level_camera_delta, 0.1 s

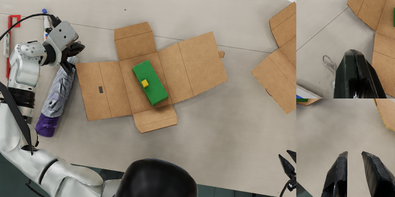R 319 796 40, -36 59 73, 89 0 45, 20. L -175 842 325, 58 69 43, 60 -1 -80, 0. Camera 922, 0 98 22, 100 0 0

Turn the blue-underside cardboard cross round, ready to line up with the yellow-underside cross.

R500500500500500500501 L500500500
